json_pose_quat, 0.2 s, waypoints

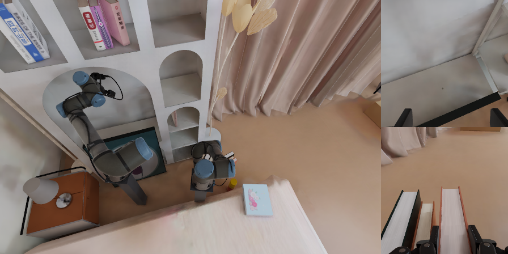R 390 -585 281, 52 -74 -44, -82 -58 1, 36. L 373 375 1215, 46 1 -89, 2 -100 0, 88. Camera -476 -264 2142, 57 5 -82, 9 -100 0
{"right": {"position": [0.390, -0.585, 0.281], "rotation": [0.246, 0.755, -0.388, 0.468], "gripper": 0.036}, "left": {"position": [0.373, 0.375, 1.215], "rotation": [0.003, -0.971, -0.011, -0.239], "gripper": 0.088}}

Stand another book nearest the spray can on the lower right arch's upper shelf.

{"right": {"position": [0.392, -0.585, 0.284], "rotation": [0.243, 0.753, -0.391, 0.470], "gripper": 0.000}}
